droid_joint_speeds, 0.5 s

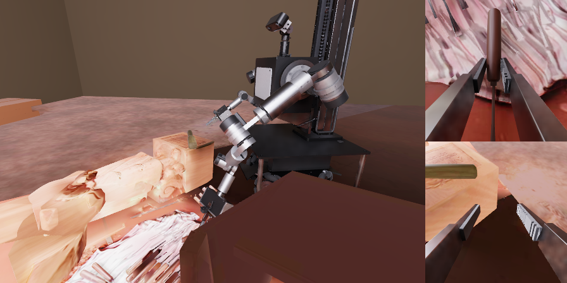R joints 65 -70 -69 -138 28 65 2, 317 -399 294, 79 0 -62, 0 -100 0, 51. L joints -142 -87 28 67 -25 -73 56, 410 295 20, 51 30 -81, 41 -91 -7, 19. Camera 436 1045 702, -10 -93 -34, -99 10 0

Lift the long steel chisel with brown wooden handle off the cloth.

[0.00, 0.00, 0.00, 0.00, 0.00, 0.00, 0.00, 0.46, -0.22, 0.03, -0.03, 0.44, -0.15, -0.32, -0.05, 1.00]
